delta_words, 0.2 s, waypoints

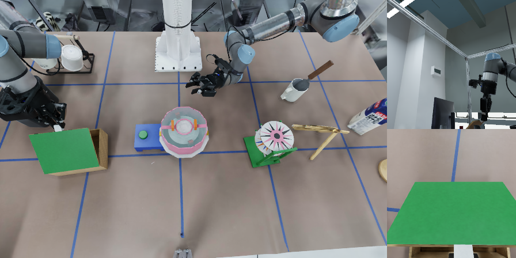R -455 618 289, 4 97 -23, -99 0 -16, 23. L 18 623 468, -74 -37 -57, -60 -2 80, 36. Camera 823, 4 91 42, 100 -4 0

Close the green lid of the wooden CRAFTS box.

R left 3 down 24 away 19 tipnear 1 close 23 L right 0 tipaway 0 open 1
